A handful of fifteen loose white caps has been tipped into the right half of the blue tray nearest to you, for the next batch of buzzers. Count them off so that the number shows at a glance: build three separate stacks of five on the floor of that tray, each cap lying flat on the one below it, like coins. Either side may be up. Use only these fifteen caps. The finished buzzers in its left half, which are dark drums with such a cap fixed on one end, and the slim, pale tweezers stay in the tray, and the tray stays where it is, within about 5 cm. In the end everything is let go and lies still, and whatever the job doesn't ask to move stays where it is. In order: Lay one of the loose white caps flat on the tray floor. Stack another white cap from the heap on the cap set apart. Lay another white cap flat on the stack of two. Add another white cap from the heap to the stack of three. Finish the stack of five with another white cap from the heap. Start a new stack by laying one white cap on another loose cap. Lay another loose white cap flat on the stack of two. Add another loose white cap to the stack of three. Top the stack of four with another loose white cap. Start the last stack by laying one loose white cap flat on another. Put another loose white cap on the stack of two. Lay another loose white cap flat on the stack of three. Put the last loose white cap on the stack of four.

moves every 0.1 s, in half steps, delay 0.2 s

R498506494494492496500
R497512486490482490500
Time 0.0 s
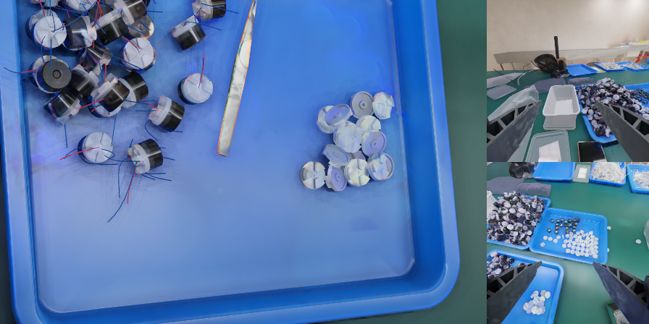C564 R626632312483582555596500529082e674549215 L499632308506526596600502493083e478605170

R495520480485476487500
R495530470481472485500
R490542456481468485500
R487552447479466483500
R485566431475464483500
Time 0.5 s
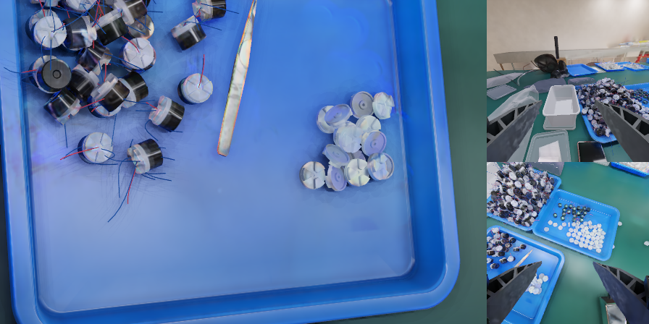C564 R625638306483590541588495547082e674551217 L499632308506526596600502493083e478605170

R478574423475462483500
R480578419475464483500
R478576417475464483500
R481564429475468485500
R479552441477470487500
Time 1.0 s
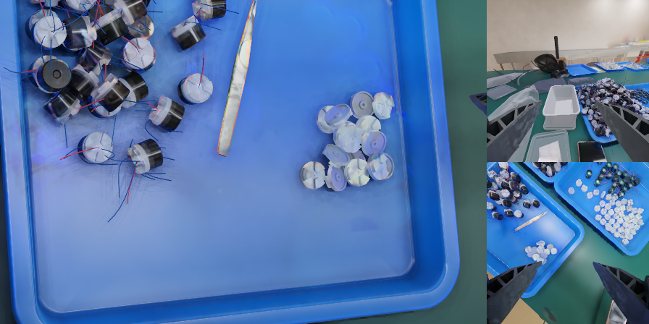C564 R623654289490598518567493574082e675557223 L499632308506526596600502493083e478605170

R486536463483474489500
R491526472486476495500
R496510494492488490500
R496500504498498492500e497490524
R497492514502502494500e499488516
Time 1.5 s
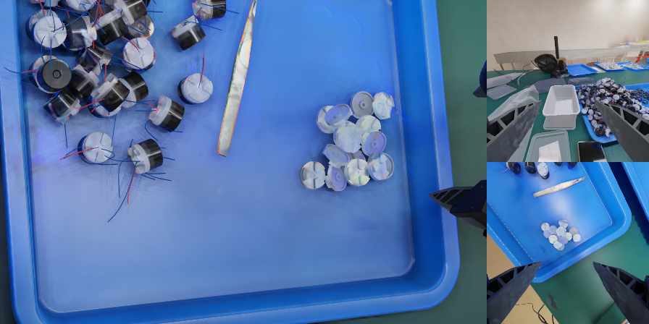C564 R620665276497600500547501588082e674563230 L499632308506526596600502493083e478605170

R499488518504500494500
R499488518
R499490518e502508490
R499494512e503514482
R498498504e503518478
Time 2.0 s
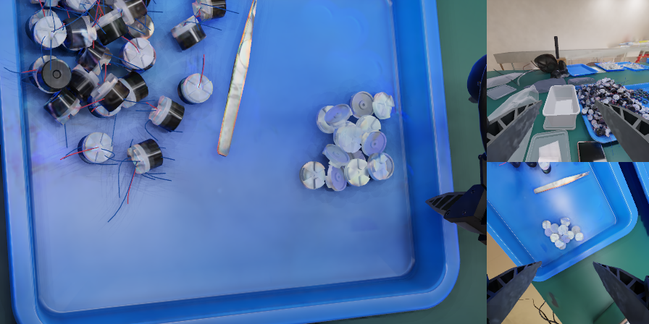C564 R620665276500600499546501589082e673561235 L499632308506526596600502493083e478605170

Re503516478
Re503518478
Re505518476
Re505520476
Re505520474
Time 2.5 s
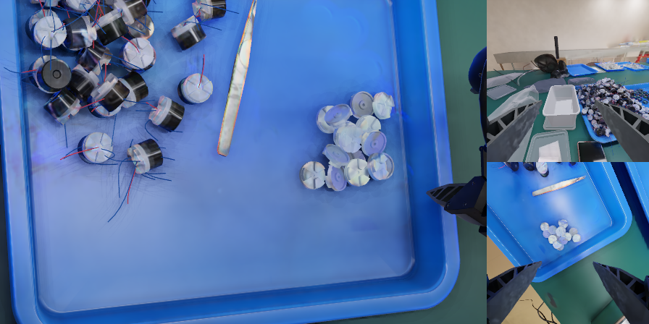C564 R620664277500600500546500589082e673560235 L499632308506526596600502493083e478605170

Re505520474
R496510496500500500460
R492518494498502500460
R485532487498502502460
R479544485500500500477
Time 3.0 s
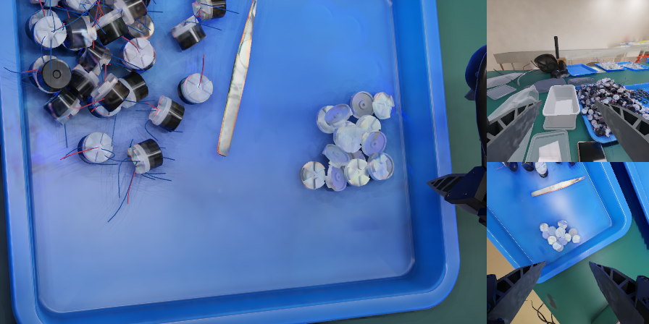C564 R619665277500600500547500588059e673560237 L499632308506526596600502493083e478605170

R481540483498500500489
R483532485
R492516494
R496506498e495494514
Re496492510
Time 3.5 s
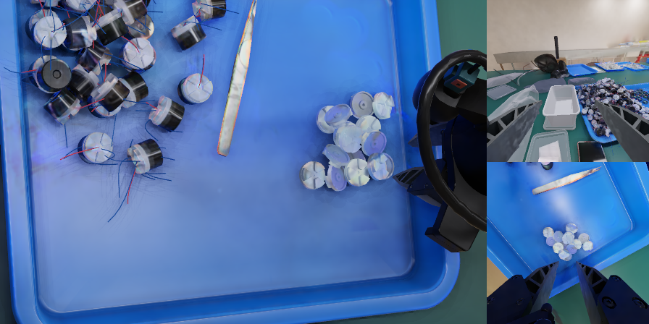C564 R615673274500600499547500588027e671562243 L499632308506526596600502493083e478605170

R502500506
R500500504
hold
hold
hold
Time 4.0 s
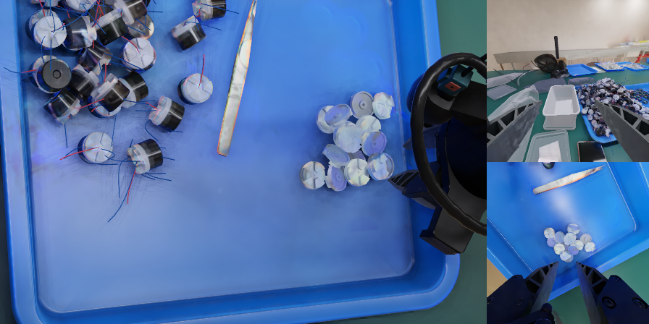C564 R615674274500600499547501588027e670562245 L499632308506526596600502493083e478605170

R500514502
R500530502
R502532496
R502526494
R502518494
R502512494e491492520
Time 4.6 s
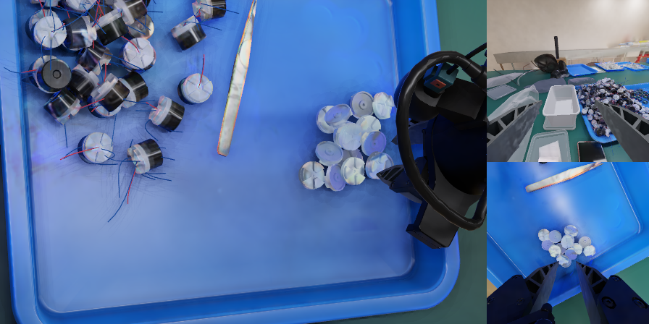C564 R615678275499600500547500588027e669563247 L499632308506526596600502493083e478605170

R506510496500500498482e493488518
R502500504500498498482
R500500502500498500490
R500500498500500500491
R502500498500500500491
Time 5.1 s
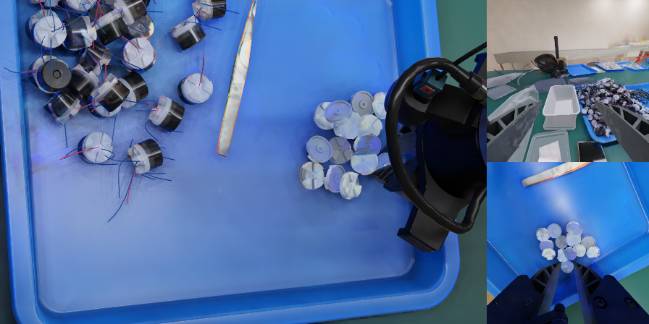C564 R615680275500600500547500588019e667562250 L499632308506526596600502493083e478605170

R500500498500500500491
hold
hold
R500494498
R500488498
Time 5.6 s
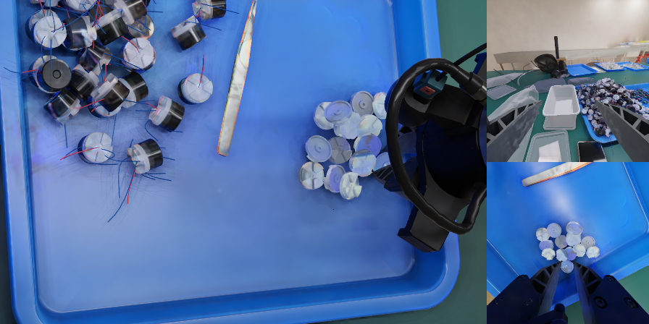C564 R615680275500600500547500588019e668562250 L499632308506526596600502493083e478605170

R500478494
R499472488
R497476472e509484480
R494484462e507488482
R494490468
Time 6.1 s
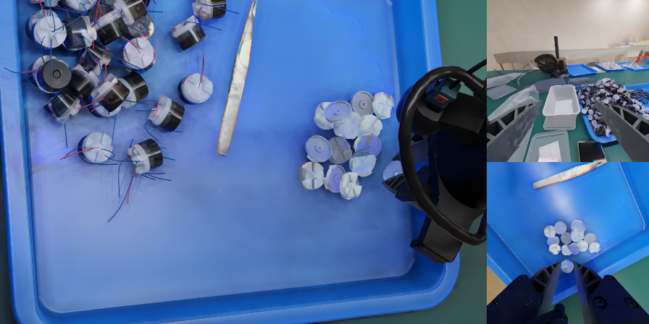C564 R615676272500600500547500588019e669561247 L499632308506526596600502493083e478605170

R495496478
R498498490
R500500494
hold
hold
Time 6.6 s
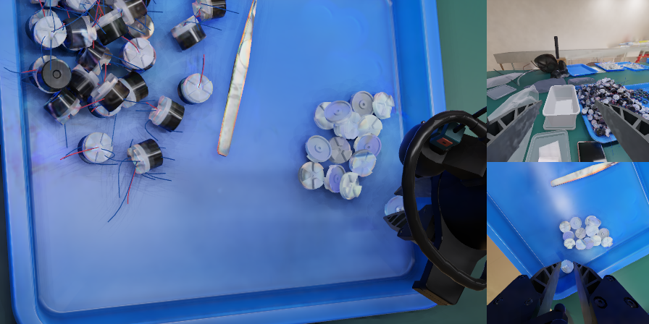C564 R614674266500600500547500588019e670559244 L499632308506526596600502493083e478605170

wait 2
R496510502
R494518504500500504490
R492522504
R496522504
R496516502500498502490
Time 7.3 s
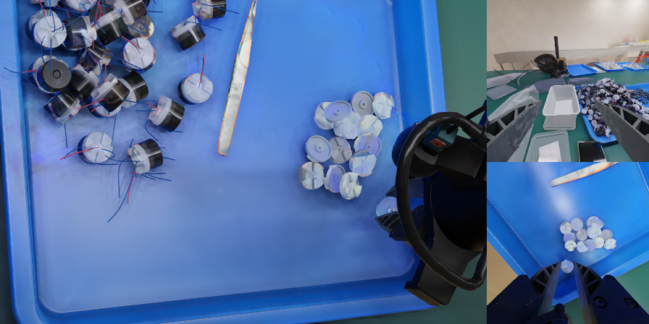C564 R613676266498600500547501588019e670560246 L499632308506526596600502493083e478605170

R498512502
R500508500500500500507e491490520
R500504500e489488523
R500500506
R500500506
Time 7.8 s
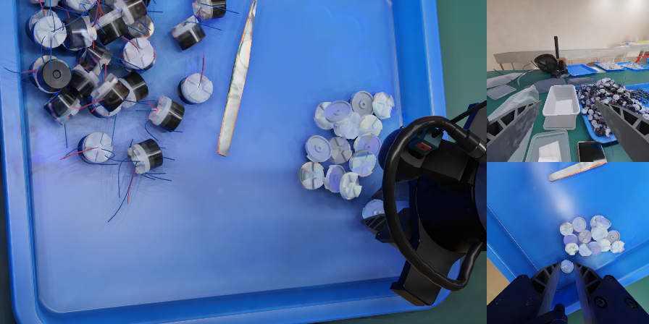C564 R613680266497600500547502588019e668560249 L499632308506526596600502493083e478605170

hold
hold
R498500502500500500514
R500498500500500500508
R500490502502488504500
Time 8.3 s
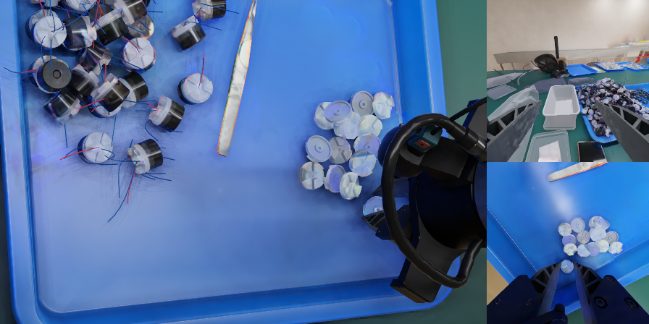C564 R613680267498600500547501588021e668559250 L499632308506526596600502493083e478605170

R500484500502476506500
R503474512502466508500e504466494
R503466526504460510500e500456496
R511472558506456510500
R516480575506456510500
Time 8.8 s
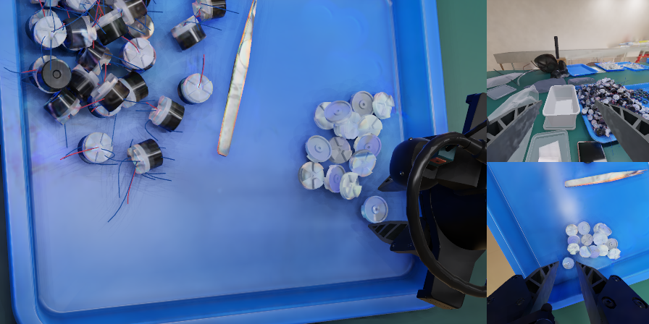C564 R613676267492600500528503596027e668555250 L499632308506526596600502493083e478605170

R524490579508456508500
R521496571506456508500
R516500549504464504500
R512500535504470504500
R505500516502482502500
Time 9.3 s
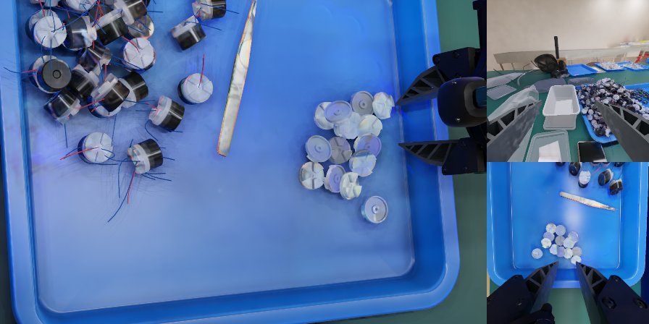C564 R615673282482598499489499599027e664547255 L499632308506526596600502493083e478605170

R506502506
hold
hold
hold
R498516498
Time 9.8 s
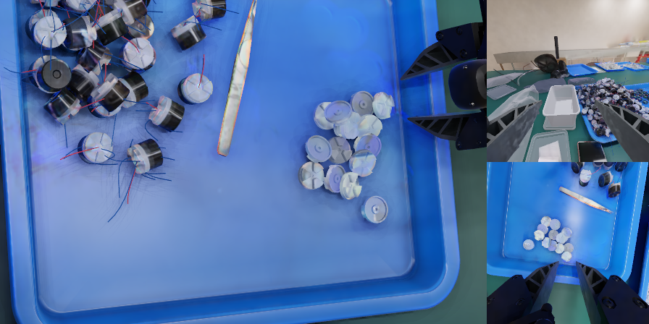C564 R616673286481598499479497598027e662546258 L499632308506526596600502493083e478605170

R494530498
R494532496
R494526496
R494516498
R496508498
R498502500498500502482
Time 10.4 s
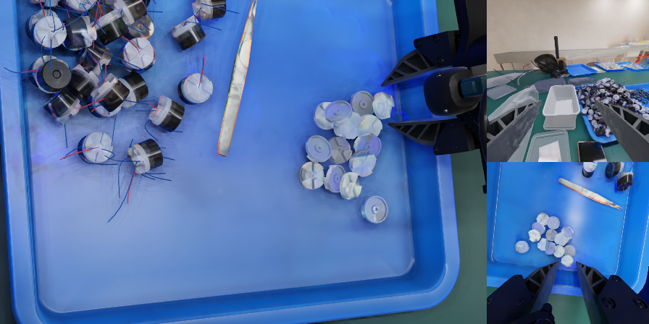C564 R616679285482598499479497598027e660549262 L499632308506526596600502493083e478605170

R498500502500500502482
R498500502500502500490
R498500500500500500492
R498500500500500500492
R498500500500500500492
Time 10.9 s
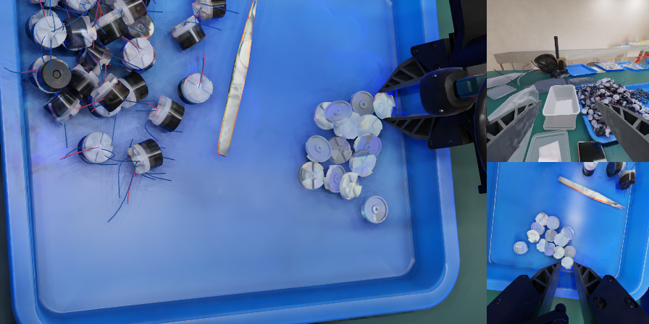C564 R615679285482598499479497598018e660549262 L499632308506526596600502493083e478605170

hold
R500492500500500494490
R500484500501500488490
R498472490501500482490
R495466476501500478490
R492474452501498476490
R489484434503498476490
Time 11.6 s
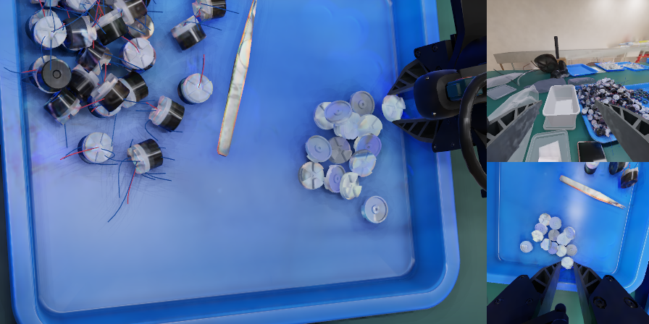C564 R616676284492600499480499598018e658547263 L499632308506526596600502493083e478605170

R489492426501498478490
R487498429499498478490
R490500448499498482490
R490502460497498486490
R495502482500500492490e481508521
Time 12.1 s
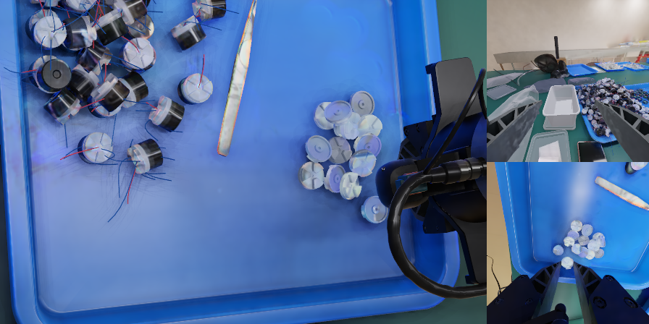C564 R615673270514599501480501598018e655548267 L499632308506526596600502493083e478605170

R496502492e485498515
hold
hold
hold
hold
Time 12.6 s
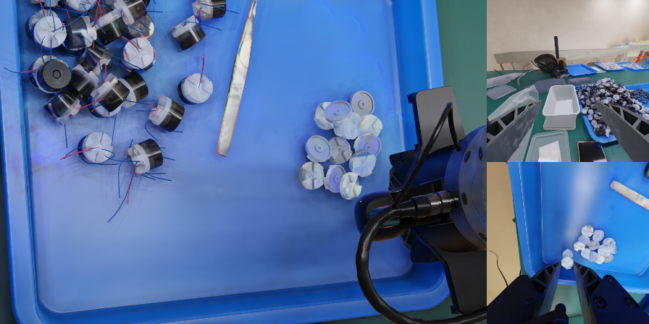C564 R614673266519598501479503598018e652550271 L499632308506526596600502493083e478605170

R502512500
R502526500
R502528498e477512523
R500524498e473506525
R502514500498498498507
R502508500
R502504500
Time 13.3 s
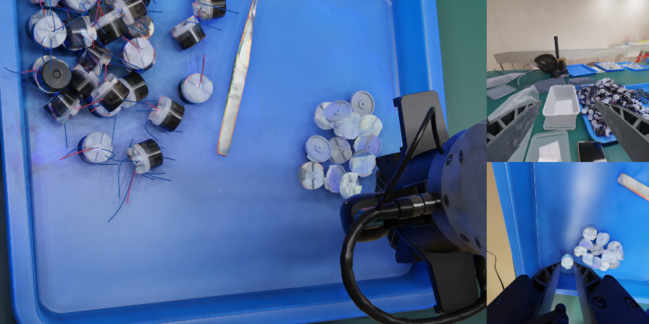C564 R614678266518598501480503598018e649552274 L499632308506526596600502493083e478605170

Re490498506
Re492496506
hold
hold
hold
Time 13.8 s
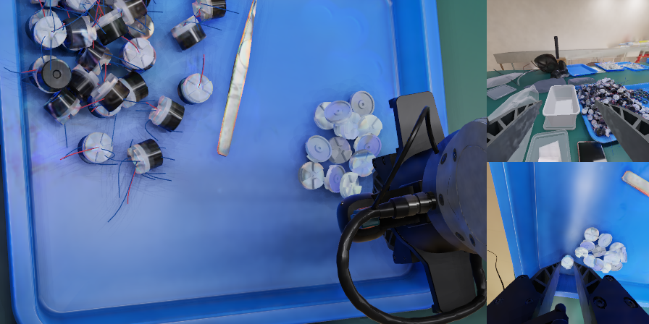C564 R614679266519598500479504598018e647552275 L499632308506526596600502493083e478605170

hold
R500500500500500500514
R500500500500500500509
R500490500498512494500
R500480498496524490500e483488513
R487472515493534486500e471484519
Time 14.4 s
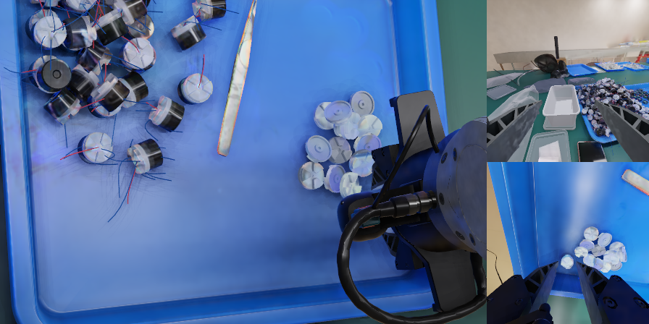C564 R614678266520598499481504598028e647552275 L499632308506526596600502493083e478605170

R482466535493536482500
R463476562493540482500
R453488572491544482500e418496546
R451498574493544482500e386486555
R458498578495538478500
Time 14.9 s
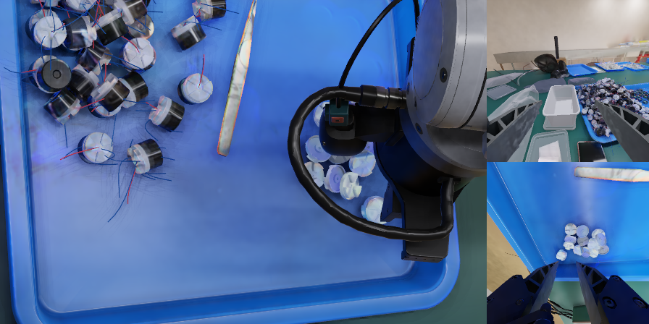C564 R610672272531593482517514598028e640551280 L499632308506526596600502493083e478605170

R471500557495532482500
R478502539495526486500
R493502516496514490500e443494513
R498502508e468494506
hold
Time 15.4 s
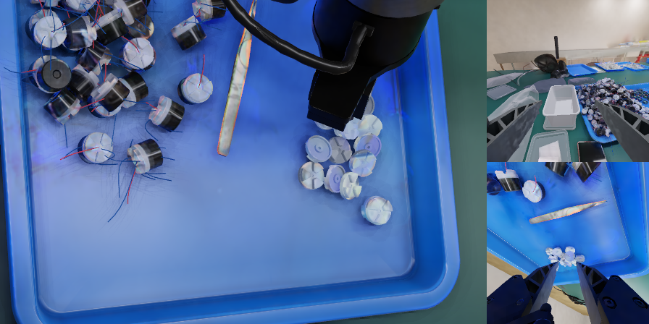C564 R602672284535587465549515586028e618549288 L499632308506526596600502493083e478605170

hold
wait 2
R506512496
R512526489
R513528487e474506503
R511522487e464498504
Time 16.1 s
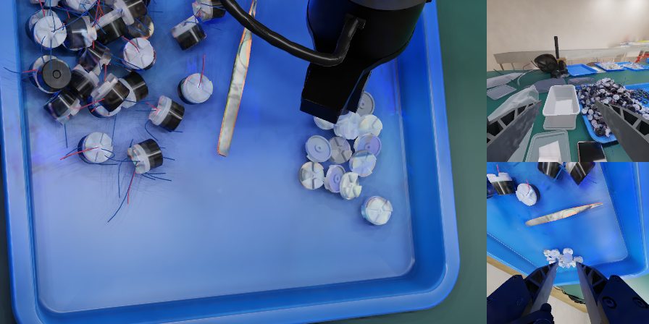C564 R603673285536587465549514586028e614549289 L499632308506526596600502493083e478605170

R508510496
R504506498
R500504500500500500481e466488502
R500502498500500500481e454484500
R504498504502496498490
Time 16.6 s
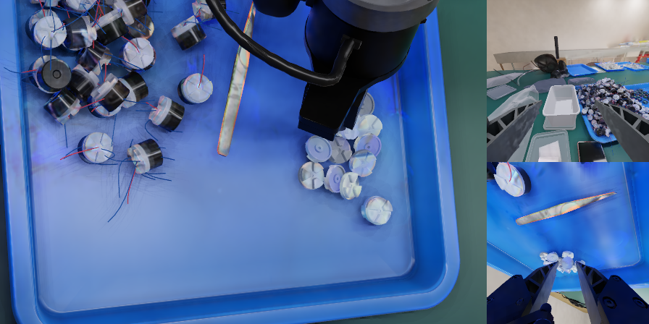C564 R604677282536586465550515585023e610550290 L499632308506526596600502493083e478605170

R502498502500498500491
R500500500500500500491
R498500498500502500491
hold
R500492502511498512490
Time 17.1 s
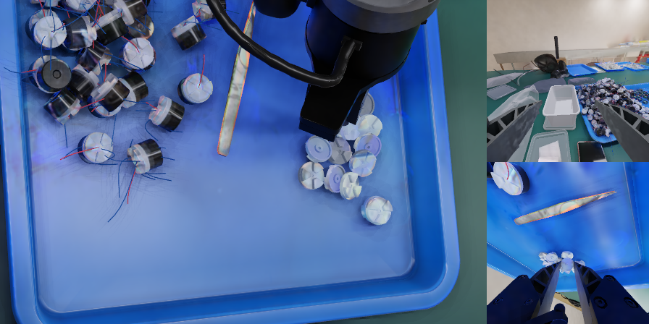C564 R605677283536587465549514586019e606547290 L499632308506526596600502493083e478605170

R500484502523500523490
R510468490532502533490
R515458477536502538490
R530464451538504542490
R537476432540506546490
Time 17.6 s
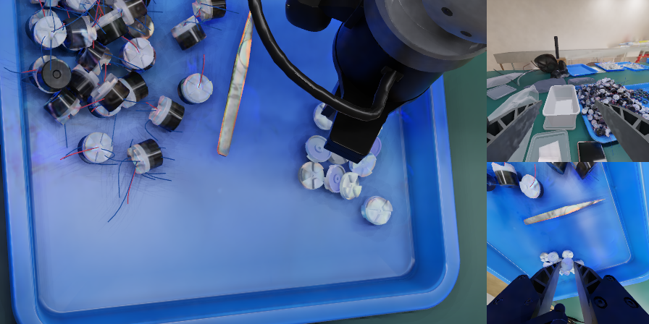C564 R604674283520597483545507589019e617539286 L499632308506526596600502493083e478605170

R538488422536506544490
R537496426534508542490
R530506447530508535490
R522512459523508529490
R513510477511504516490
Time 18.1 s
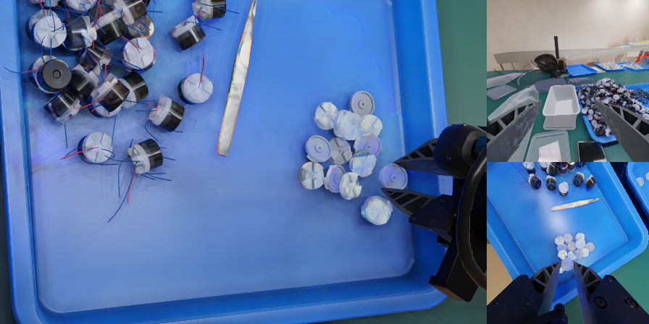C564 R611670270481596519545491589019e644534272 L499632308506526596600502493083e478605170

R513508485
hold
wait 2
R502512500
R500526502502502500490
R498528502
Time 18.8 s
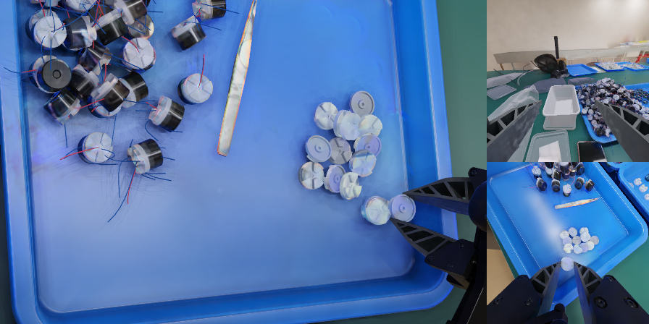C564 R614672266472592527548489587019e652539268 L499632308506526596600502493083e478605170

R498524498
R500514498500500500506
R500508500
hold
hold
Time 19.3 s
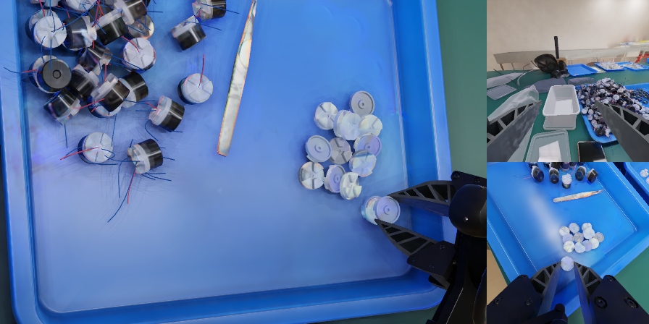C564 R614677266472592528549489587019e653545269 L499632308506526596600502493083e478605170

hold
hold
R498498502500500500514
R498498500500500500506
R498490500498498502500
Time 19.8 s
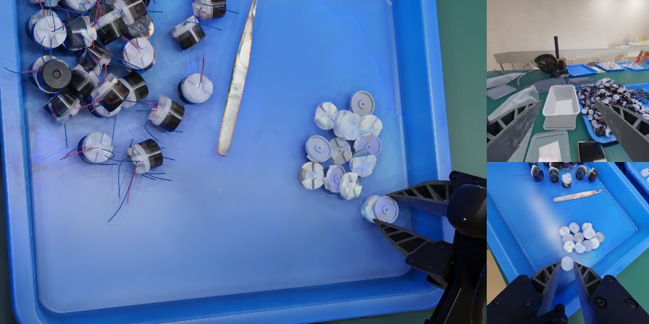C564 R614677266472592528549489587020e653545269 L499632308506526596600502493083e478605170

R500484500498498506500
R499474514498498510500
R497468524496498510500
R498474534496498510500
R498484534497498512500
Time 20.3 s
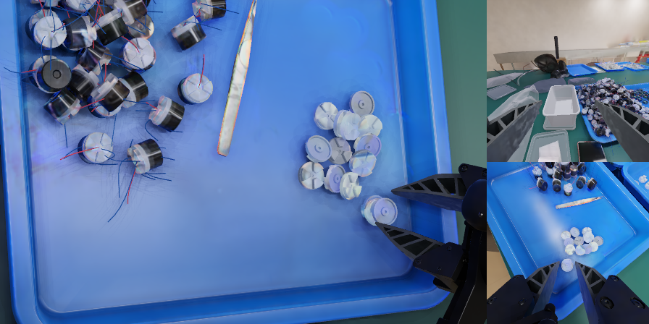C564 R612673267467591525548494588025e653542268 L499632308506526596600502493083e478605170

R496496544498498510500
R493500556498498510500
R490504549498498510500
R496510532498498508500
R499508512
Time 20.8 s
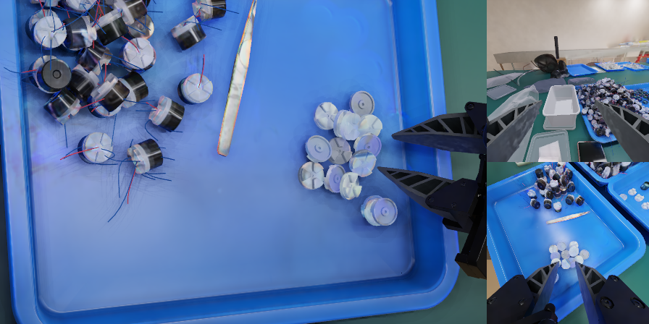C564 R611671277457588521547501588025e652538267 L499632308506526596600502493083e478605170

R500504504
hold
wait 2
R492512502
R484524507
R486526505
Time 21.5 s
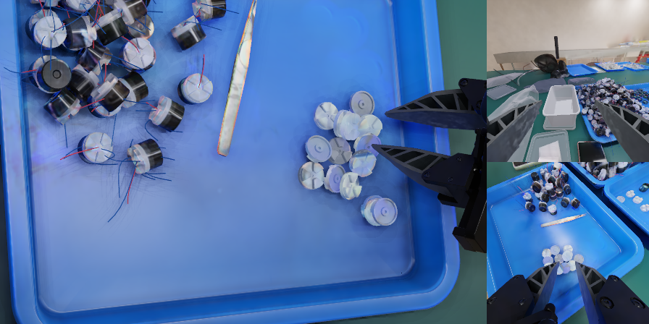C564 R610673280455587520546503589025e652540268 L499632308506526596600502493083e478605170

R490522500
R494514500
R496508500
R500504500500498500484
R500502500500498500484
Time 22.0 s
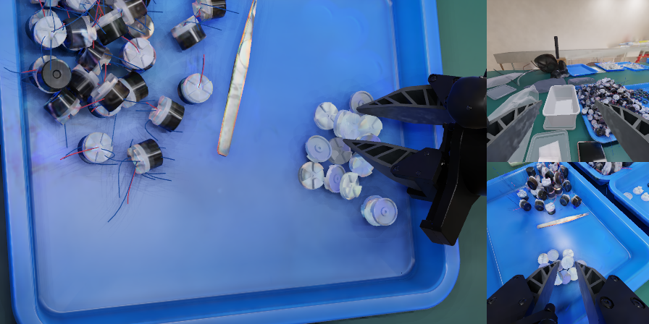C564 R607677281454587521546503589025e652545270 L499632308506526596600502493083e478605170

R500500500500498500491
R500500500500500500492
R500500500500500500492
hold
R500494500496500490490
R500488500491500482490
R500472496489498475490
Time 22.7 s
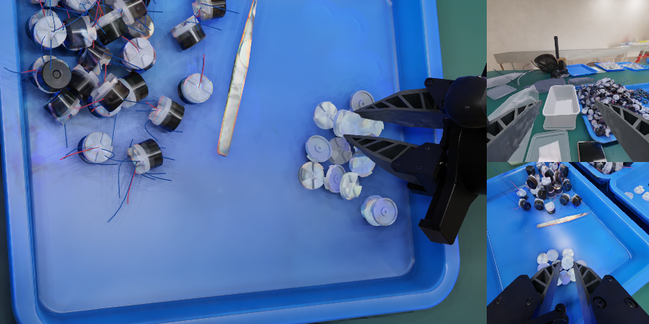C564 R607678281455587520546504589018e651544271 L499632308506526596600502493083e478605170

R502462490489498471490
R509462472488498469490
R516468455486498467490
R520480447484498467490
R516490449486498469490
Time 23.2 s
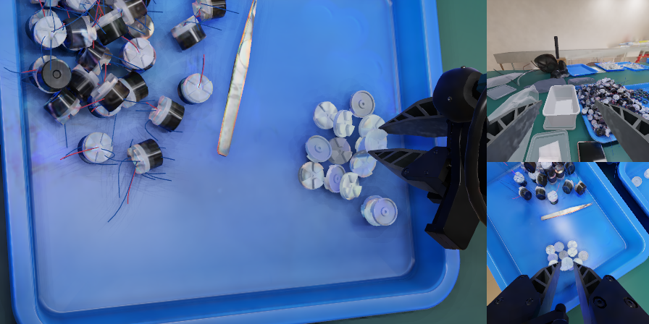C564 R610671276479597509547502588018e643534274 L499632308506526596600502493083e478605170

R510496461489498475490e475500515
R507498470489498478490e479504515
R501500486493498488490
R498500494
hold
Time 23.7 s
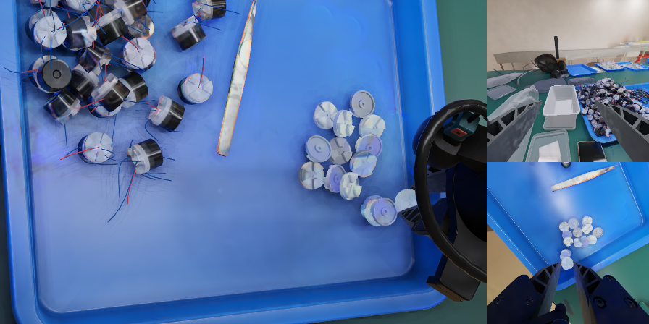C564 R614669267503600499547500588018e635531277 L499632308506526596600502493083e478605170

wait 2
R500514498
R498526500
R498526498
R498522498
R498514498500500500506
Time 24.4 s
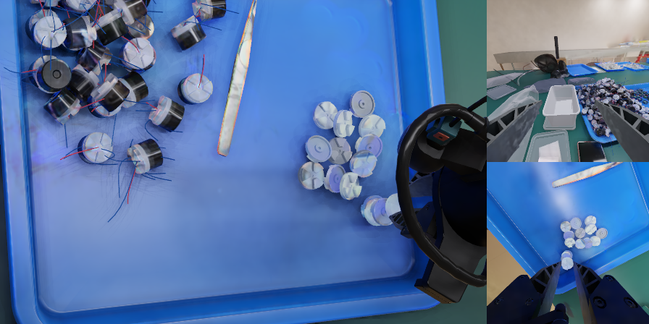C564 R614672266503600498546500589018e634533279 L499632308506526596600502493083e478605170

R500508500
hold
hold
hold
hold
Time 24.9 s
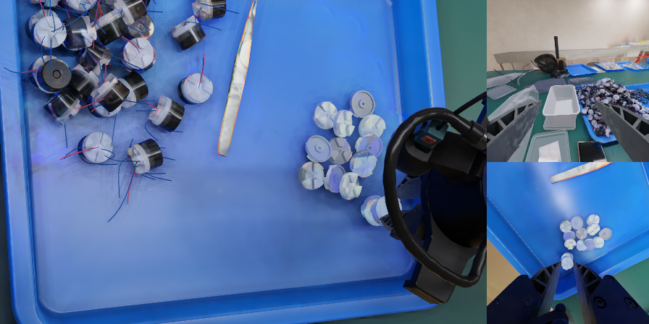C564 R614675266504600498546500589018e634536280 L499632308506526596600502493083e478605170

R498500500500500500514
R498500500500500500507
R500492500500520500500
R500484500500540500500
R495482520502558502500
R492484540504568502500
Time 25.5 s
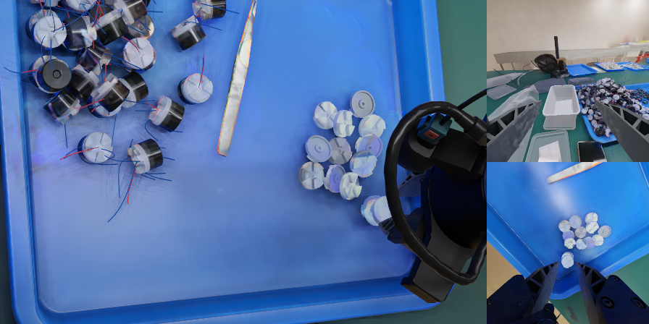C564 R614674266504600498554500584026e636536279 L499632308506526596600502493083e478605170

R491490559504572502500
R489494565504574504500e553518469
R491500568506574504500e547528474
R491506564504572504500
R492512546502560502500
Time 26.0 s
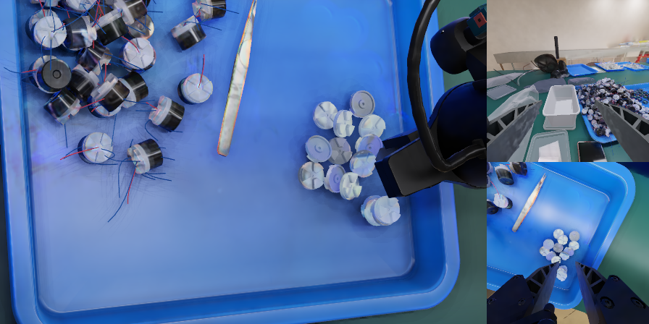C564 R612671277502600498593499536025e646537273 L499632308506526596600502493083e478605170

R495514528502550502500
R498510508500528502500
R500504502500508500500
hold
Re508506496
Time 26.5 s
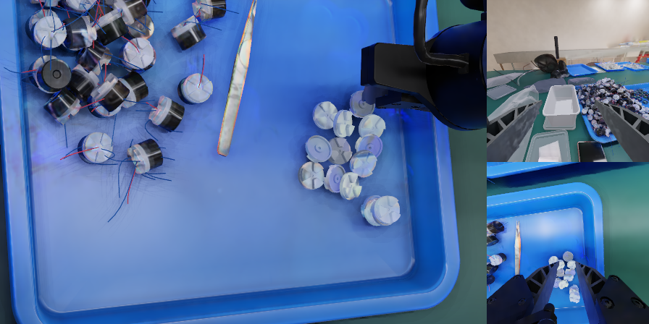C564 R611674285500600500600500496025e650542271 L499632308506526596600502493083e478605170

Re508504496
hold
hold
hold
hold
